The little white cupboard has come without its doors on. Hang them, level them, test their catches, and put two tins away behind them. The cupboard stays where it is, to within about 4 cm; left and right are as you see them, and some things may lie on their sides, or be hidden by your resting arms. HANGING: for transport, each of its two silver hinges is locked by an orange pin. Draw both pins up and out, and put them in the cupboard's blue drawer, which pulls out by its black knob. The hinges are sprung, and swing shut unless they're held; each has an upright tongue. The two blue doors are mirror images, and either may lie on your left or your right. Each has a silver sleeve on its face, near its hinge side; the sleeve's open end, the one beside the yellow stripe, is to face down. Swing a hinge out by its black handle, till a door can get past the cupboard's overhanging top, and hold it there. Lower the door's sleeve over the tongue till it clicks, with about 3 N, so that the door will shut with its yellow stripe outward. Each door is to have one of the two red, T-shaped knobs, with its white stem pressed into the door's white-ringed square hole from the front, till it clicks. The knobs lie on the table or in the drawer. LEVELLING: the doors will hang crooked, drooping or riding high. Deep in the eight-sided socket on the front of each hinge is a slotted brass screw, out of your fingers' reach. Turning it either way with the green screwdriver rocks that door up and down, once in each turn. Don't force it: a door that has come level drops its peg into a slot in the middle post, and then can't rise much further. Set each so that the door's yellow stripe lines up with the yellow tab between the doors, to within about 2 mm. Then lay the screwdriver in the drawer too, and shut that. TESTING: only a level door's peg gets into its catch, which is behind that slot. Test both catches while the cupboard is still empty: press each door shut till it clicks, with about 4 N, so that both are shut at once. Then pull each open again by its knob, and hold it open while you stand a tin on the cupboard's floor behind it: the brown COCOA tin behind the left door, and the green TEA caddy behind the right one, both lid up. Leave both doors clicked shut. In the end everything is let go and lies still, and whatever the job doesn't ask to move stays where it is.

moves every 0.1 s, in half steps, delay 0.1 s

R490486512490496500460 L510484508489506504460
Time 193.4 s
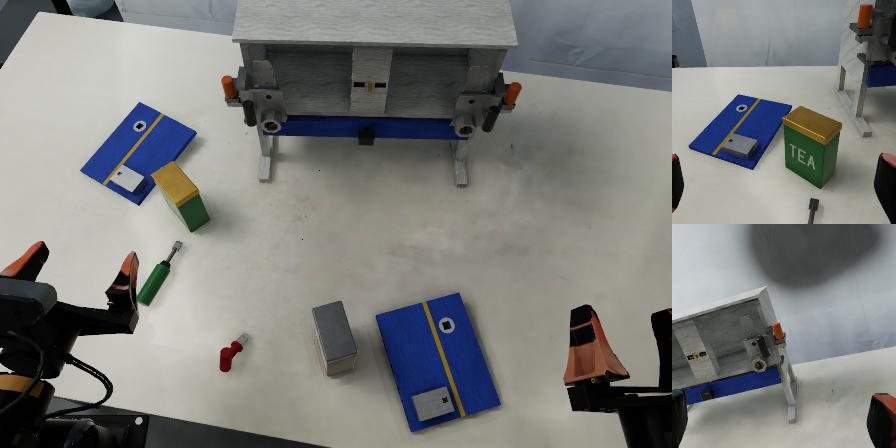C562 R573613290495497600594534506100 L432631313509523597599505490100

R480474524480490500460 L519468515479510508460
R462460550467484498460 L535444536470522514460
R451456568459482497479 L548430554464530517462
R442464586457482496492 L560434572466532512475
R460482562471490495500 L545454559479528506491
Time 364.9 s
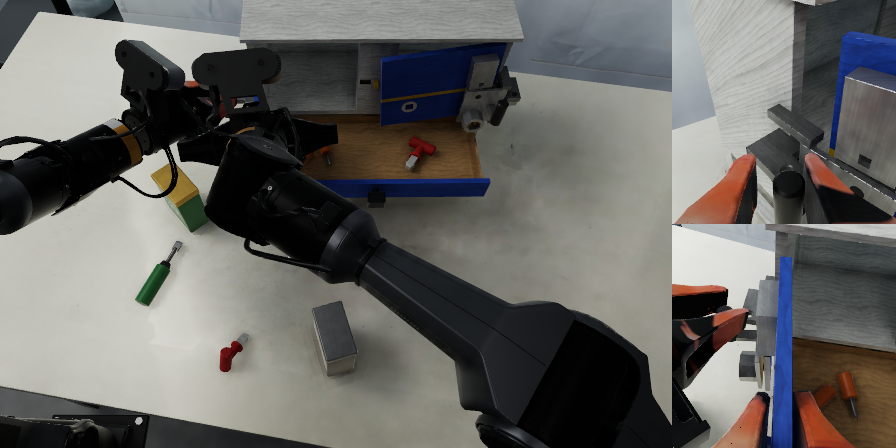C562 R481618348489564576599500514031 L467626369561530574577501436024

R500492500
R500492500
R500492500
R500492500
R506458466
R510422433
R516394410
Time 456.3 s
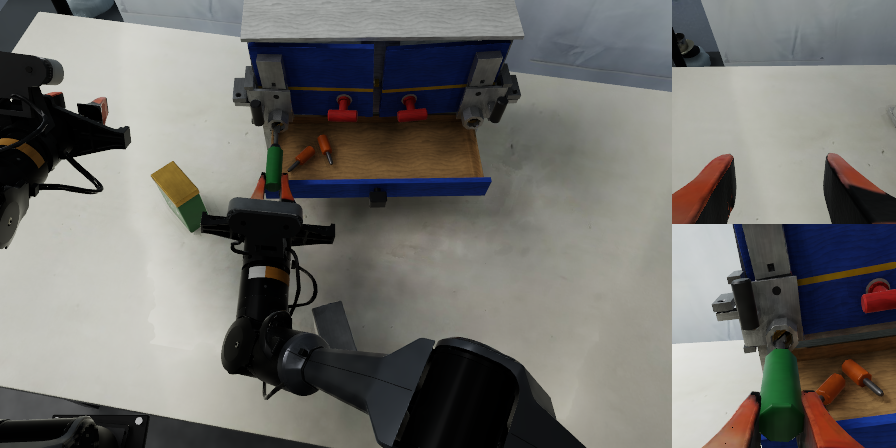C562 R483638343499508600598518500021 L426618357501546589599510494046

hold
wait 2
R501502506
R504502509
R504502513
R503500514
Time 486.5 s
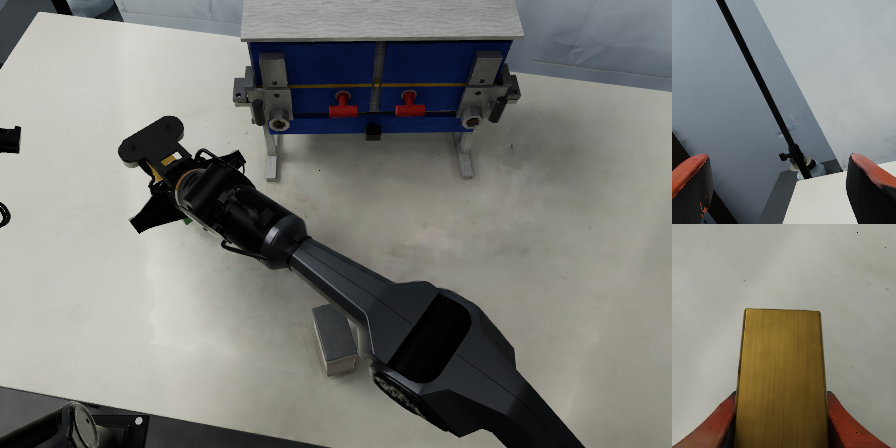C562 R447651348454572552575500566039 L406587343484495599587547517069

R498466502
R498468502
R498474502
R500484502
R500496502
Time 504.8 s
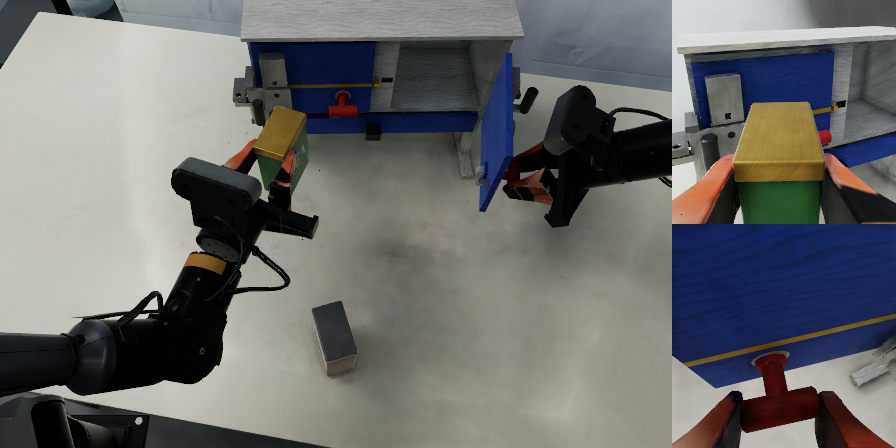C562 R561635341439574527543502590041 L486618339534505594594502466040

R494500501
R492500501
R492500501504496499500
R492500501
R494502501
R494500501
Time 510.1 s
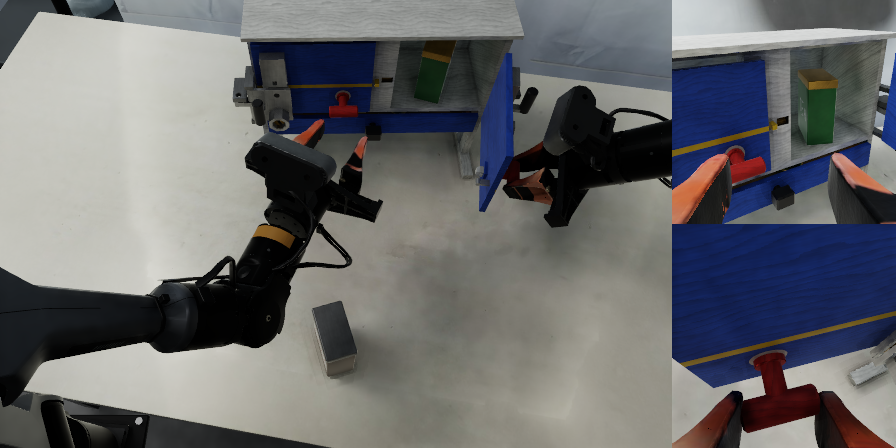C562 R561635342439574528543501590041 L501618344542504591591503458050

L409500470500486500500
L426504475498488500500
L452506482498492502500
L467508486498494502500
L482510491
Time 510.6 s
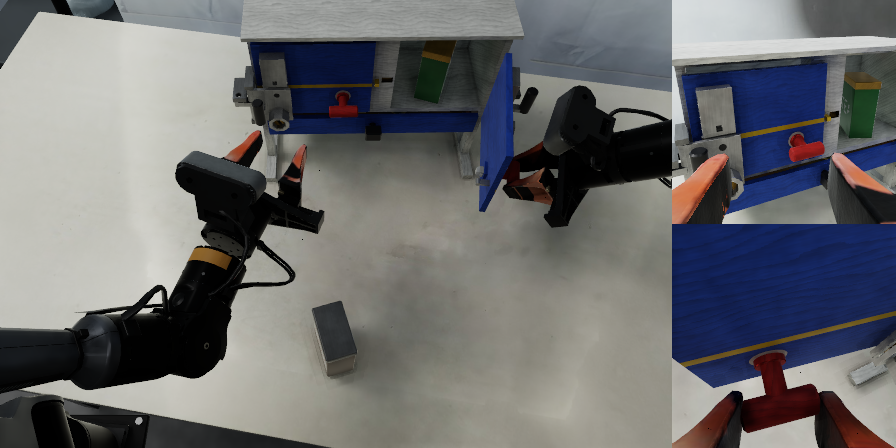C562 R561635342439574528543501590041 L487616340535503594594501465050

L490510492
L495510493
L497510494
L497510494
L497510494
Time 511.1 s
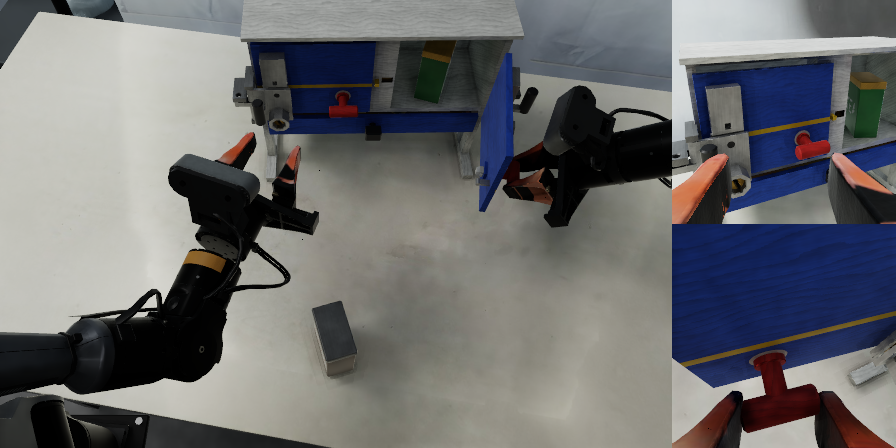C562 R561635342439574528543501590041 L486616340534503594594501466050

L497508496
L498504498
hold
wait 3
R470502503500514498500
R443504508500528498500
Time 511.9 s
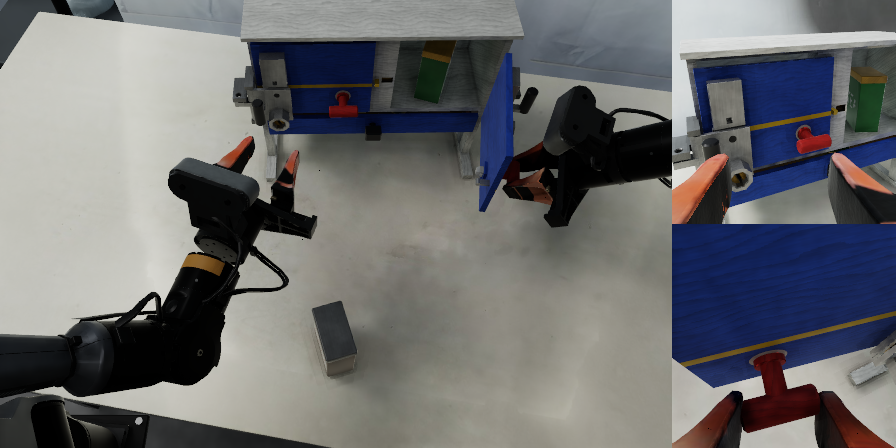C562 R560635342439574528543501590041 L486617339534504594594502466050

R426502518500540500500
R423502522500544500500
R425500532502544502500
R426498538504544501500
R438496540504546501500
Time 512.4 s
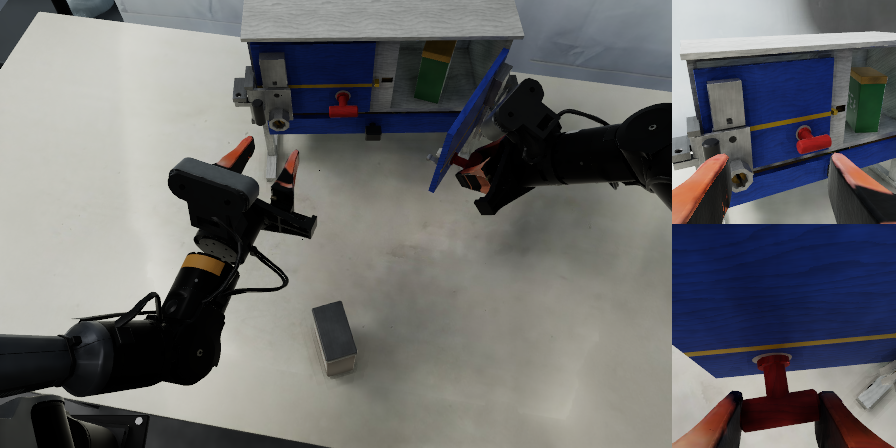C562 R544635348450574545569502573041 L486617339534504594594502466050

R450496540504548499500
R458494538502548502500
R460492538502548502500
R462494539500546502500
R465492541500544502500
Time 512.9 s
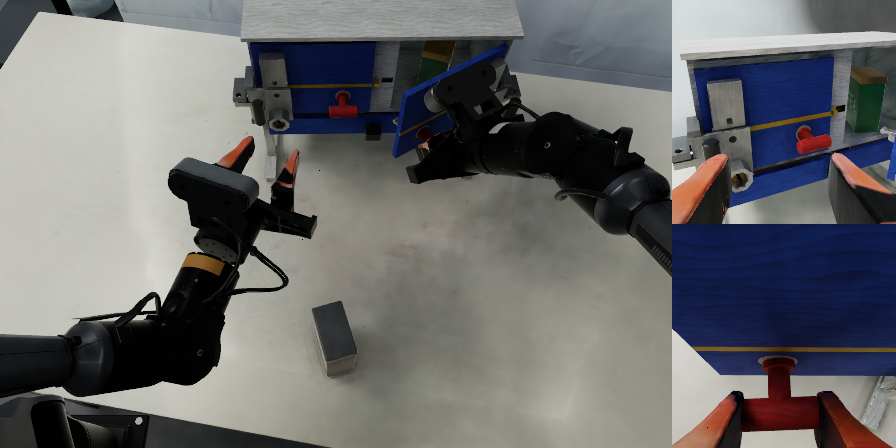C562 R535635357469574560590502544040 L486617339534504594594502466050

R469494540500542502500
R472494538500540502500
R477494529500532500500
R484496521500526500500
R487496517500522498500
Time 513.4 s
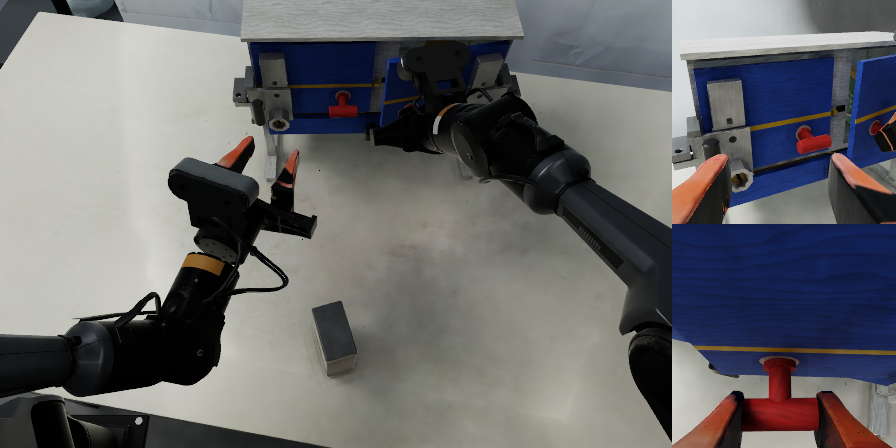C562 R531635365486573567598503518040 L486617339534504594594502466050

R486496513500518498500
R489496506500512498500
R489496504500510498500
R489496506500510498500
R487496508500512498500
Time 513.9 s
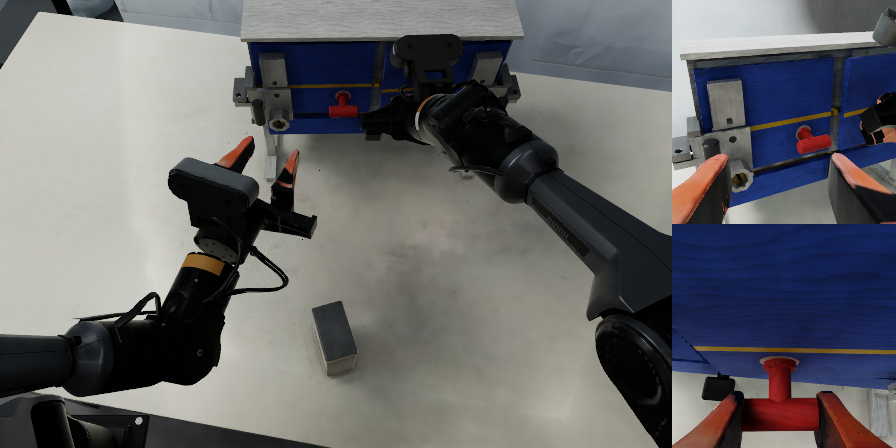C562 R530635368494574567600502506040 L486617339534504594594502466050

R488496512500512498500
R489496506500508498500
R489496498
R491496497
R491496497
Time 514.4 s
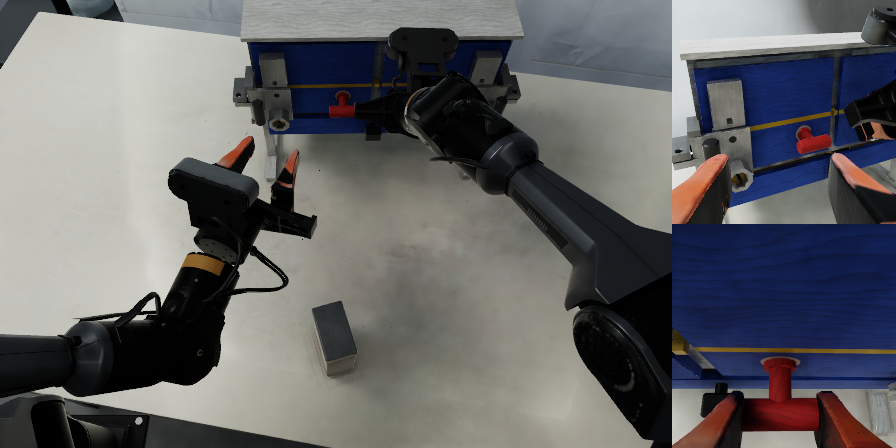C562 R530635370499574567600502499040 L486617339534504594594502466050

R491496497
R491496497
R491496497
R491496497
R491496497
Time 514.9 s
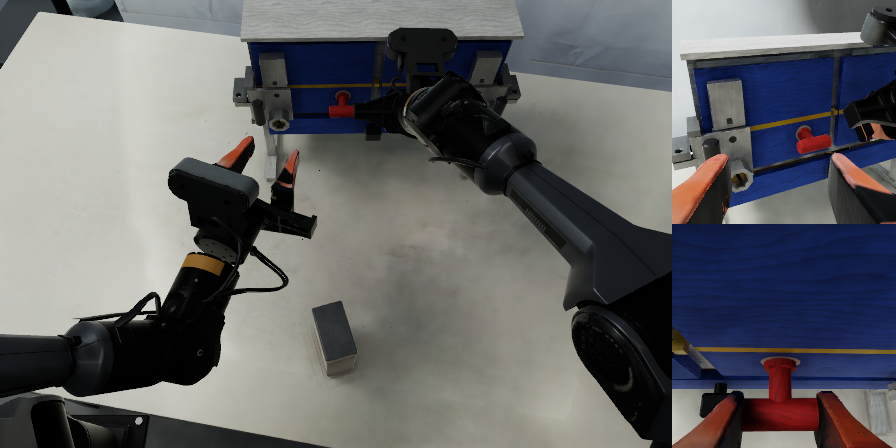C562 R530635370500574567600501499040 L486617339534504594594502466050

R491498497
R494498499
R494498499
R494498499
R494498499
R496498499
R496498499
R496500499
R496498499
R496498499
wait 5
R498500498500500500518
R498500500500500500518
R504500501500502502510
R515500503
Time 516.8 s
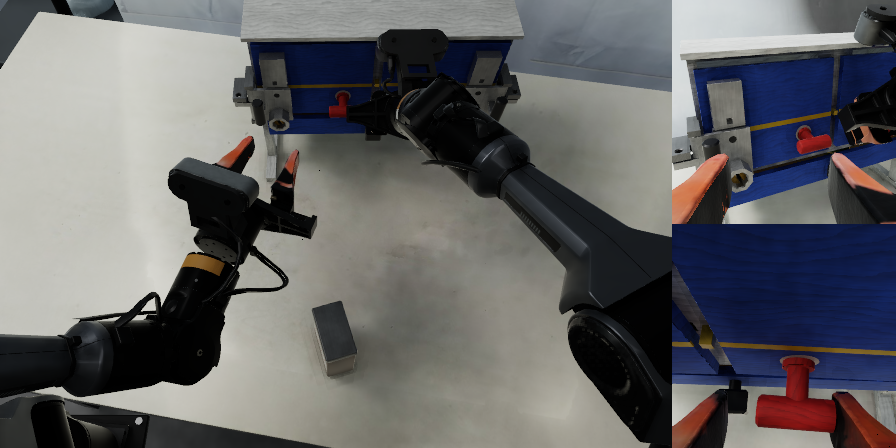C562 R527635370498574568600501502057 L486617339534504594594502466050

R515500503
R515502503
R517488491
R518474476498502500500
R520462466
R521456460495502497500
R521472470495502495500
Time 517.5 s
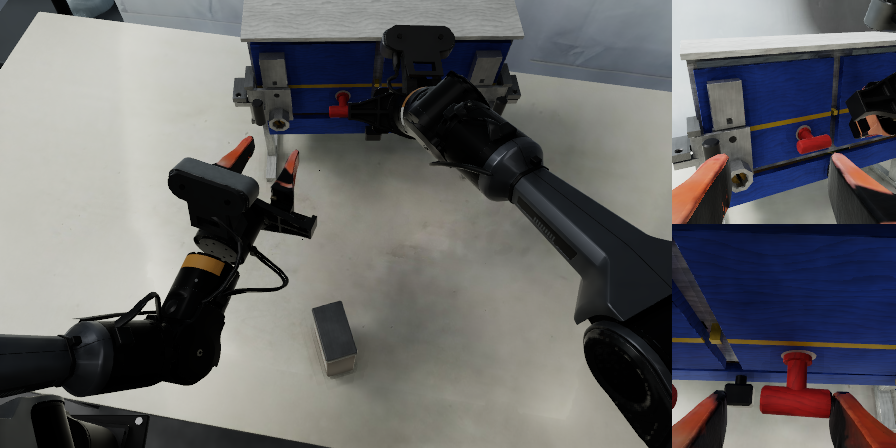C562 R527629366495573569600504502058 L486617339534504594594502466050

R521492480495502493500
R522504488495502493500
R523508490495504493500
R523506490495504493500
R521504492495504495500
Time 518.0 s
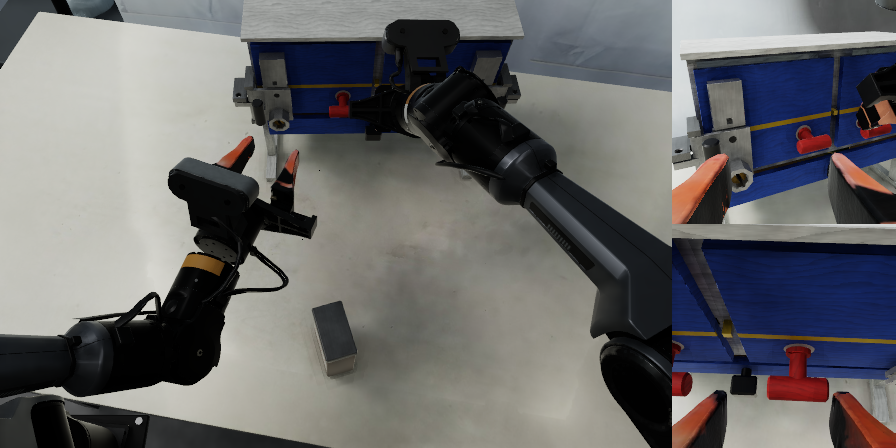C562 R528627365496573568600503503058 L486617339534504594594502466050

R517502495497504494500
R511502496
R508502499
R504500499
hold
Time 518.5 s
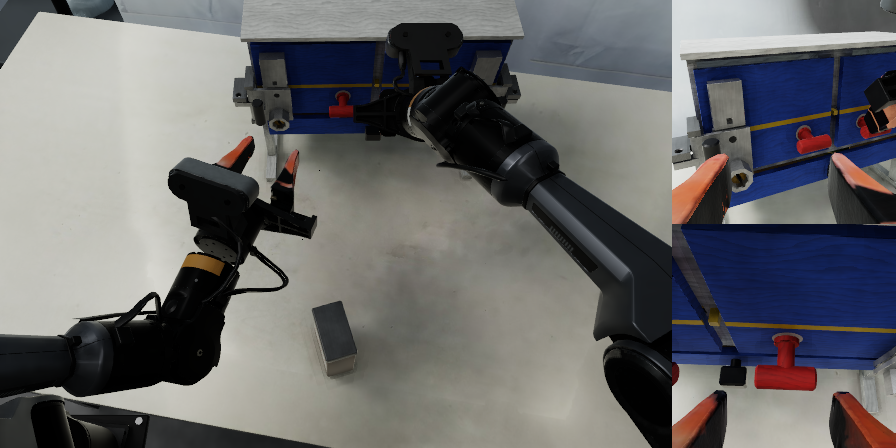C562 R529628363498574567600501502058 L486617339534504594594502466050

hold
hold
hold
L528494485501518496540
L555488470500536490540
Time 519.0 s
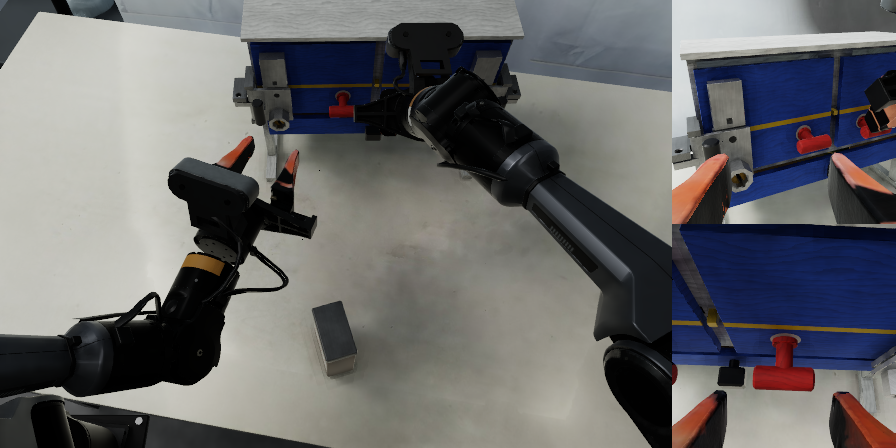C562 R529628364498574567600500502058 L486617339535504594594502465065

L587488440498560488534
L605490416494576489515
L597508395489580498505
L584526381485580507500
L558552374481572518500
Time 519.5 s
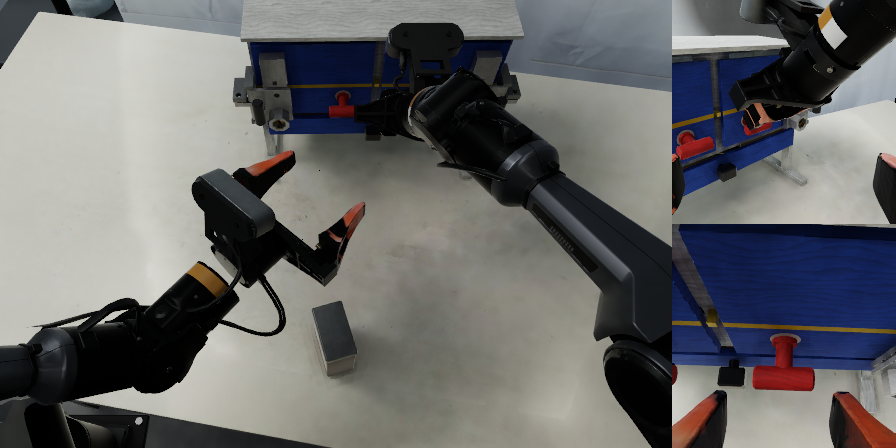C562 R529628364499574567600501502058 L504617322575505566566494425098

L538570373481566528500
L508588385482556538500
L485600397484548546500
L465604417489536549500
L452602436493526550500
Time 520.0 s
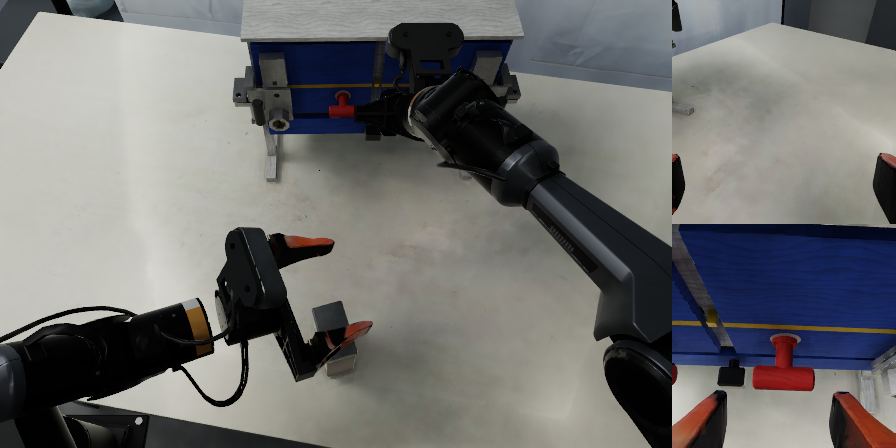C562 R529628364499574567600501502058 L506633298590533530532496405098

L450582462497514541500
L456562480498506533500
L466542492500502522500
L475528498501500514500
L486516501499500508500
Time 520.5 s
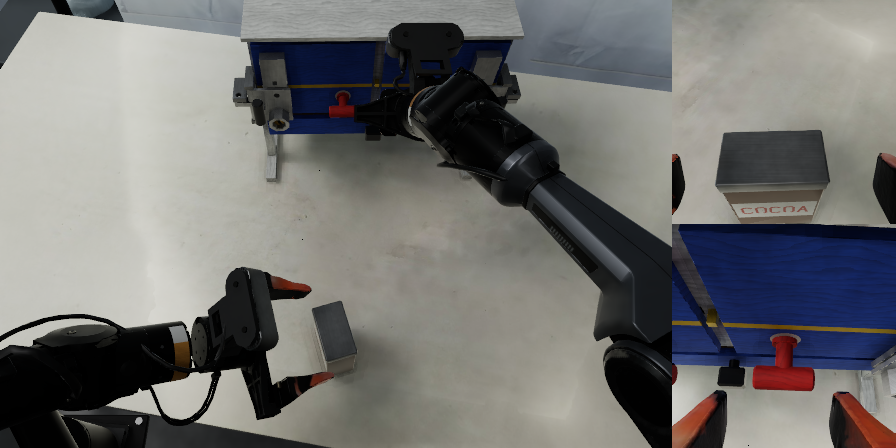C562 R529628364499574567600501502058 L498645292582552523526502403098

L492508501
L496504503
L497502505
L497502505
L497502505
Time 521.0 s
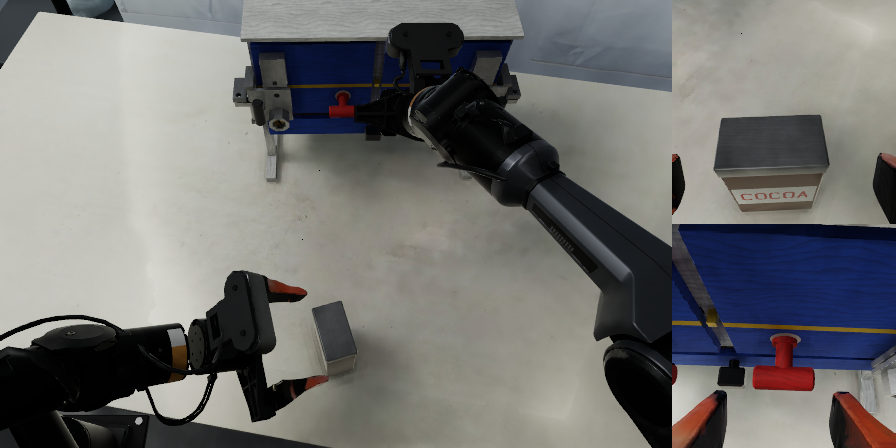C562 R529628364499574567600501502058 L497646292582553523525502403098

L499500504
hold
hold
hold
hold
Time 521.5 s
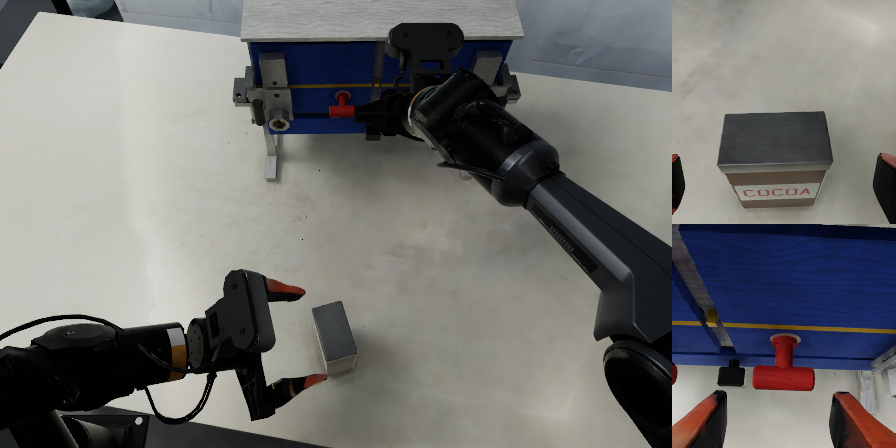C562 R529628364499574567600501502058 L497646293581553523526502403098

L513518506499498506500
L526536511496498513500
L535544514495498515500
L535546514493498516500
L532536510494498513500
L528532507496500511500
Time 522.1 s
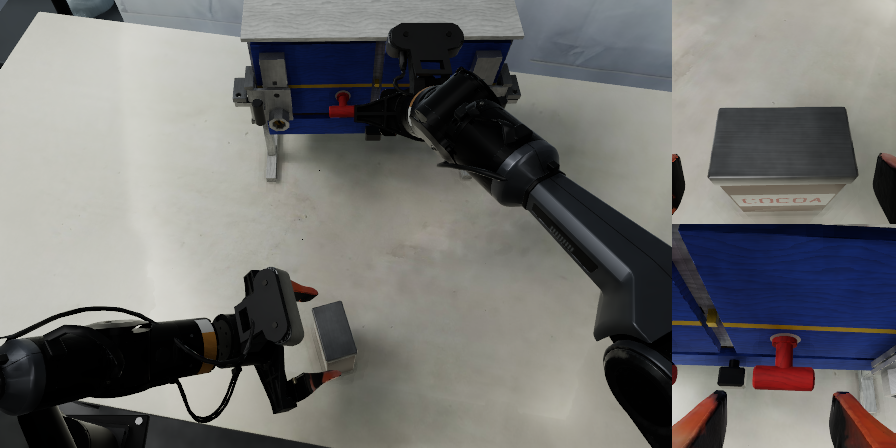C562 R529628364499574567600501502058 L502654295575562522528501404098

L519522505497500507500
L514514501
L510506498
L508502497
L508500497500502500460
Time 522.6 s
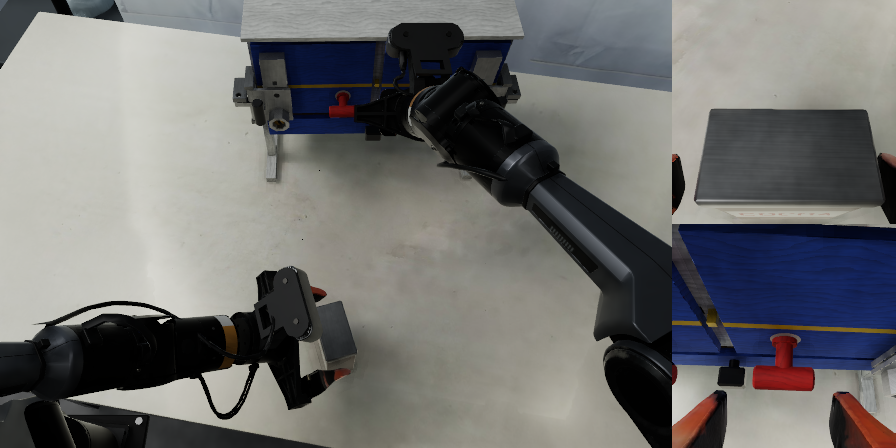C562 R529628364499574567600501502058 L503657296573565522529501404098

L508500497500502500460
L508500497500502500470
L506500499500502500486
L504500499500500500486
L502500500500500500486
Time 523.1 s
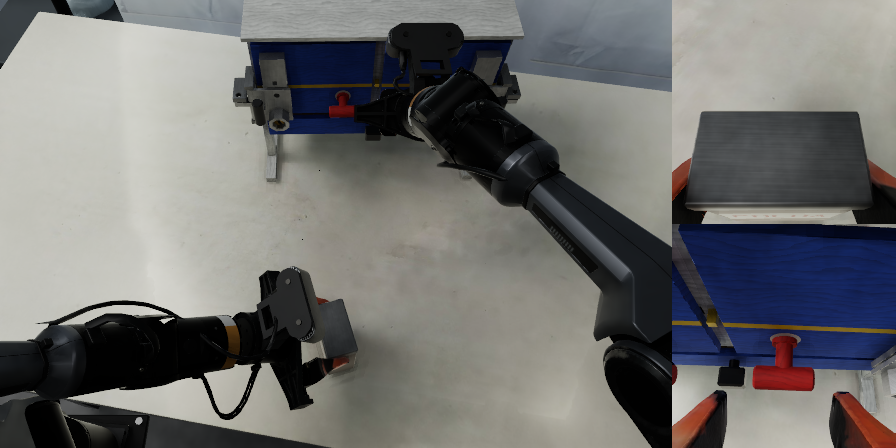C562 R529628364499574567600501502058 L504657296573565522528501404068

L502476498503500491490
L500450500505500485490
L500428498508500478490
L502416498509502474490
L500442500507500481490
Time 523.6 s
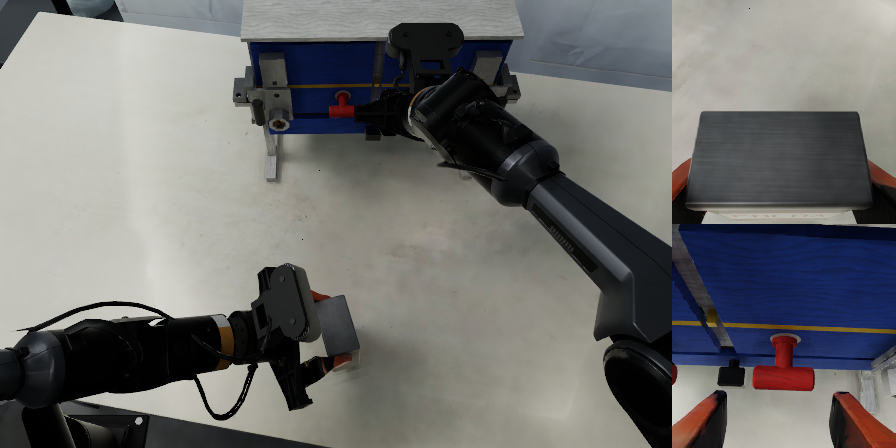C562 R529628364499574567600501502058 L505649295578558523527502404068

L498468500504500489490
L498482500503500493490
L498486500501500494490
L500488500
L500488500
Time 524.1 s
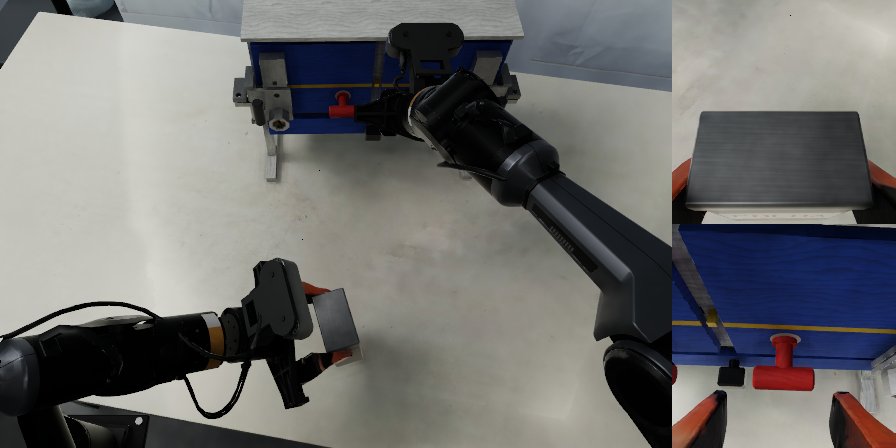C562 R529628364499574567600501502058 L504646296580555524528502404068

L502488500
L502490500
L500496500
hold
hold
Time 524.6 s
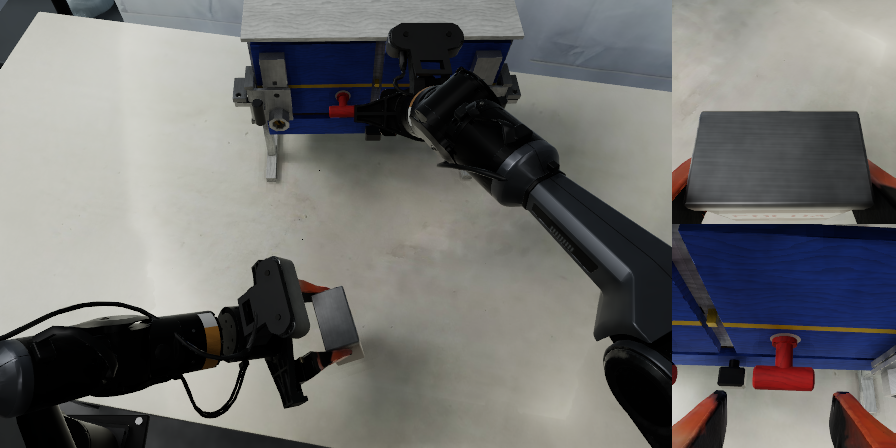C562 R529628364499574567600501502058 L505645296581553524528502404068

hold
hold
R501494496510488500510 L495488529504490499490
R504488489520476500510 L491476561506478499490
R497480474535458502505 L479460597510464498490
R493474461543448502500 L470446623510452498490
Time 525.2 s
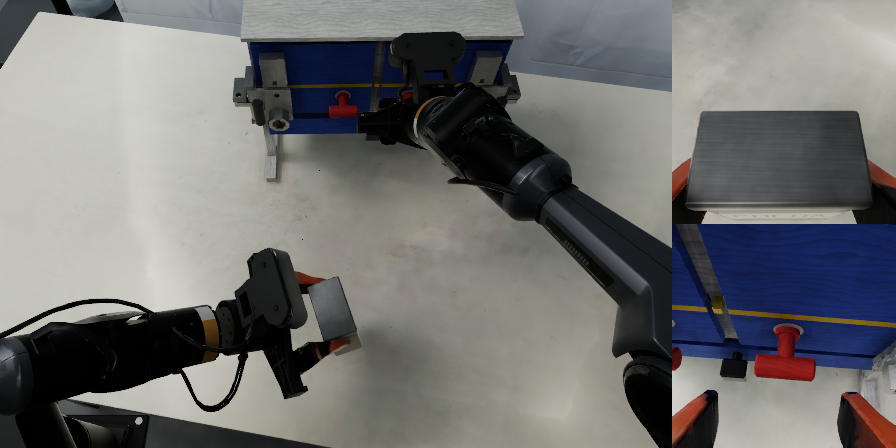C562 R530627360491569572599500512067 L503643302579552532536504407068

R484472436547442504500 L457438632504448497490
R478474414548438506500 L448436629497446496490
R473476397547440510500 L467428622489450494490
R473476385545444512500 L488418614482456493490
R476478389539454513500 L531422584479472494490
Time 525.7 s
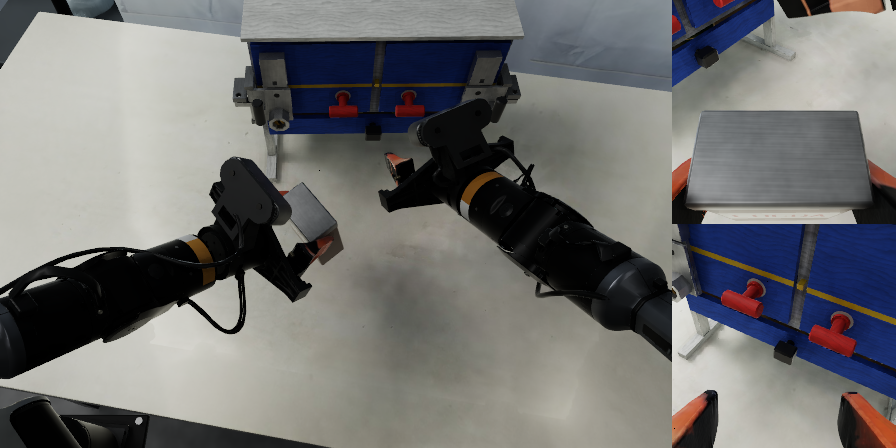C562 R527624341456545578586495551067 L496628329564551558566502425068

R479480396533462514500 L563436556472486493490
R484482422525472512500 L567458522475500494490
R489484439518478509500 L566474496479510496490
R493486461514486508500 L552486486486512499490
R497490474509490506500 L540492485489510498490
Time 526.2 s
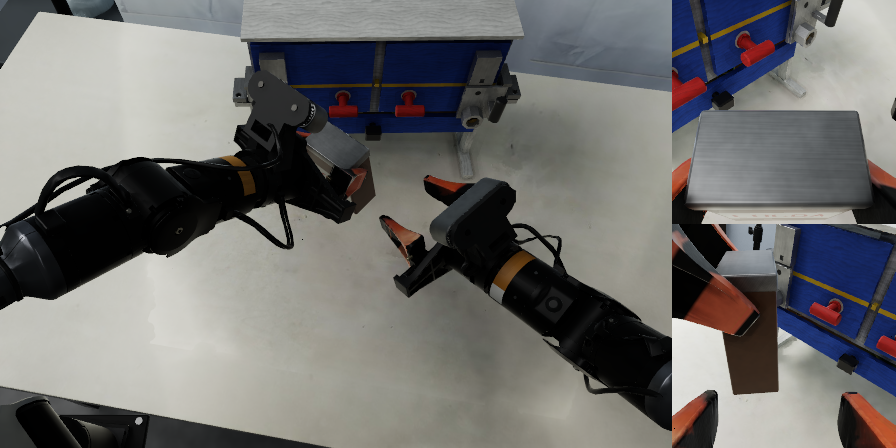C562 R523622323438530572574492567067 L507618336563556553570488429068

R500492488507496505500 L525496489494506499490
R502492498 L517498493
R500494502 L513498494
R501494504 L511496494
R503494504 L511496496
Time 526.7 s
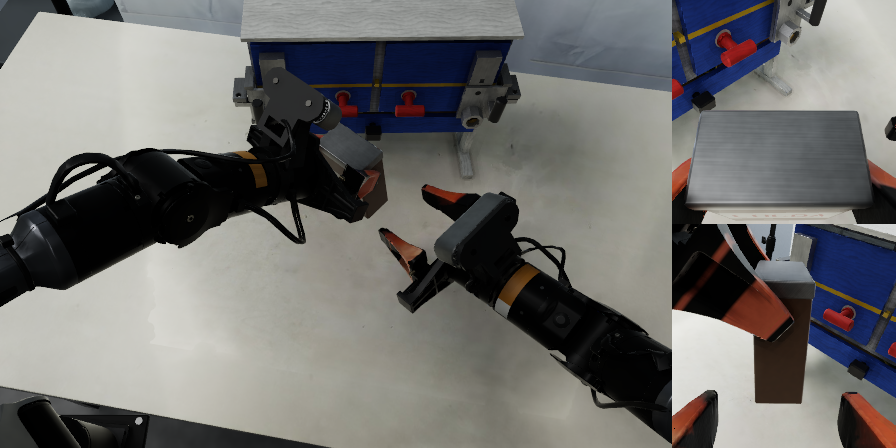C562 R523622321436528571572491568067 L509618335564557551569486429068

R501494504 L511496496
R501496504 L508498497
R503498504 L506500497
hold
hold
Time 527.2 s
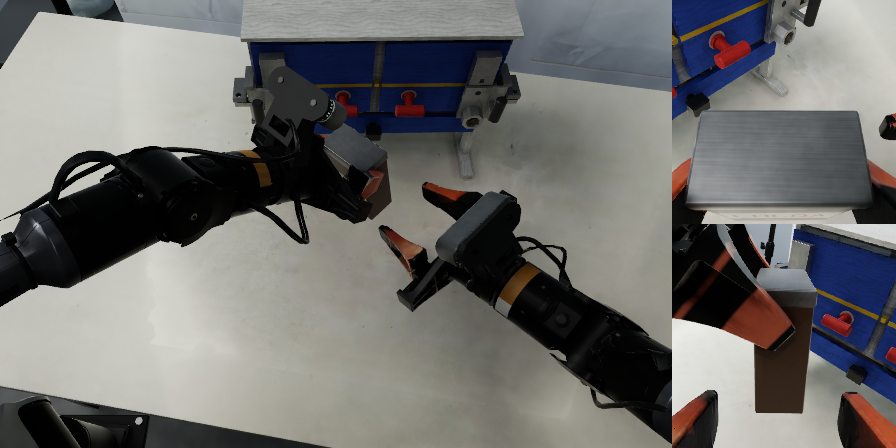C562 R523621322436526572573491568067 L510618335565557550568486428068

hold
hold
R485508517
R473514529500498500500
R473512531
R470504528
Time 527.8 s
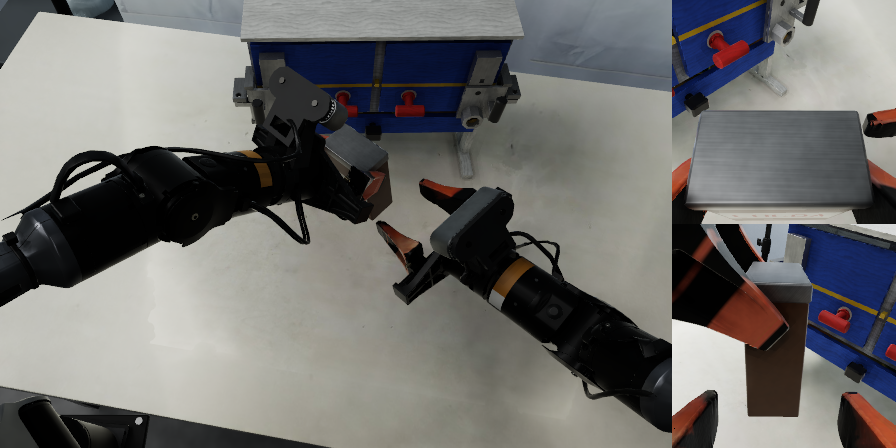C562 R521623325436527572573492568067 L510618335565557550568486428068

R470502524
R471502521
R475500519502498502500
R479500516
R480498514
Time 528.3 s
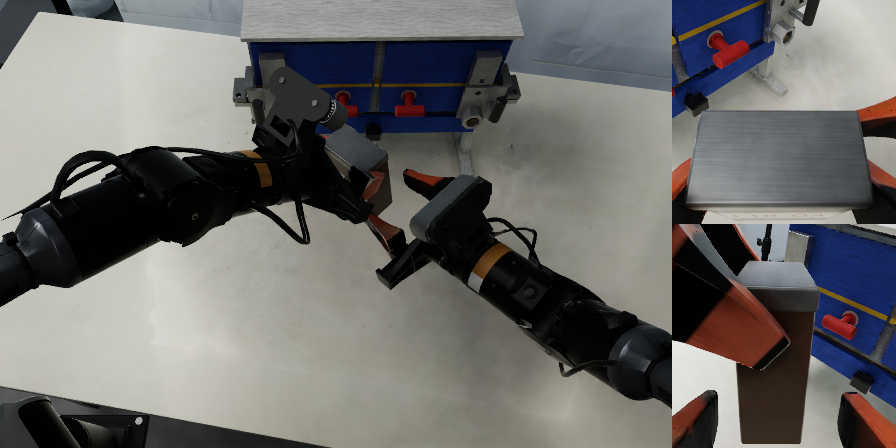C562 R518625329436526572573492568067 L510618335565557550568486428068

R480500514
R478500514
R478498514
R483496509
R487496504
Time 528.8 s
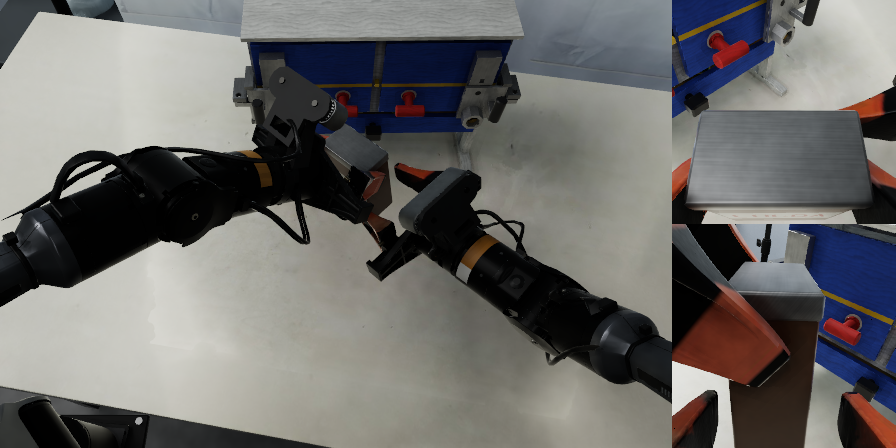C562 R516626332436526572573492568067 L510618335565557550568486428068

R490496502500498502460
R490496500500498502460
R490496500500498502472
R494498503500498500487
R494496503500498500487
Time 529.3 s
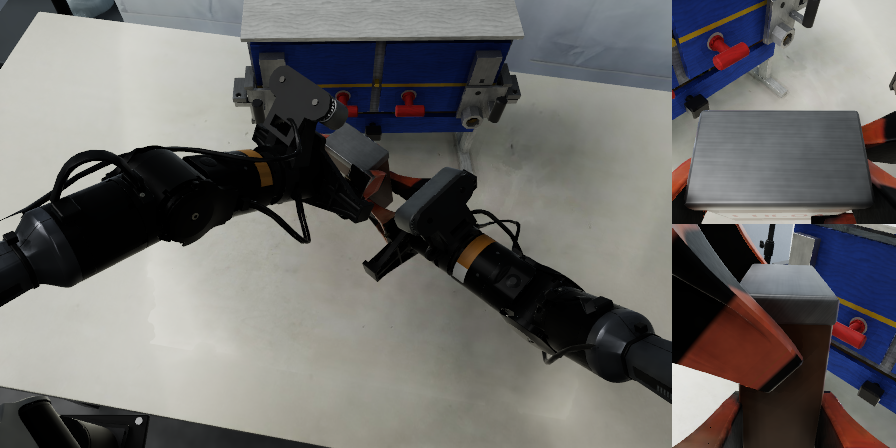C562 R515626331435526572572492568038 L510618335565557550568486428068

R494496503500498500487
R496498501
R496498501
hold
hold
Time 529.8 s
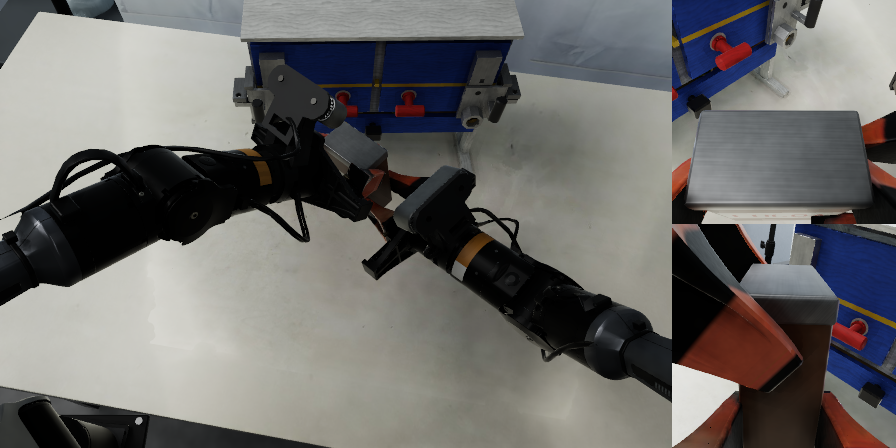C562 R514626332435526571572492569038 L510618335565557551568486428068

hold
hold
hold
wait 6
L502500498500500500517
L500500498500500500517
